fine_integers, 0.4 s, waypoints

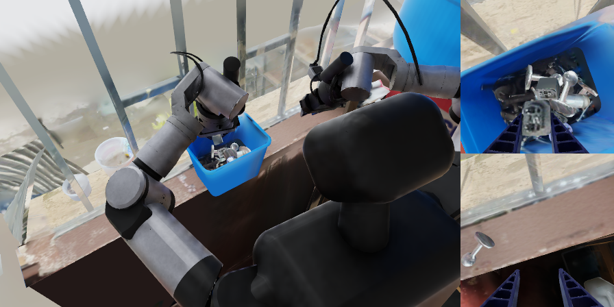R 475 -290 153, 53 0 -85, -15 -98 -9, 40. L 484 32 195, 39 -15 -91, -24 -97 6, 28. Camera -90 274 884, 56 -28 -78, -45 -89 0
47535,-28969,15346,-29634,2698,-8418,3961,48400,3214,19514,29486,-3472,6322,2788

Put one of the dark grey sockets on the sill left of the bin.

47528,-28983,15351,-29634,2701,-8410,4046,48658,3428,20563,29386,-3463,6475,0
